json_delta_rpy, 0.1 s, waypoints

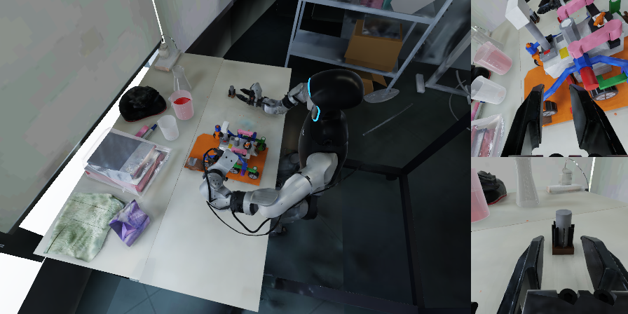R 330 -380 46, 92 -39 -1, -39 -92 0, 35. L 328 84 164, 2 -89 -45, -83 23 -51, 21. Camera 200 532 902, 9 -53 -85, -99 -16 0

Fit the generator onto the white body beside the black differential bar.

{"right": {"position": {"x": 22.7, "y": -13.0, "z": 3.7}, "rotation": {"roll": 0.1, "pitch": 0.1, "yaw": -0.4}, "grip": 0.44}, "left": {"position": {"x": 0.1, "y": 0.4, "z": -0.3}, "rotation": {"roll": -0.1, "pitch": -0.1, "yaw": 0.0}, "grip": 0.27}}
